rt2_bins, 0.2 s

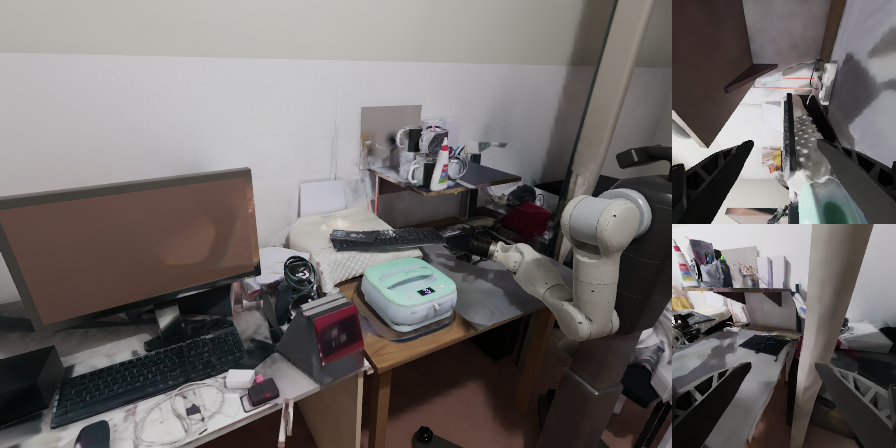R 250 -408 258, 90 35 -26, 36 -93 1, 82. L 486 214 164, 85 52 0, 1 -1 -100, 81. Camera -473 1065 744, 85 -34 -40, -37 -93 0

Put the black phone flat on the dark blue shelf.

0 128 128 128 128 128 128 0 119 123 132 123 121 125 0
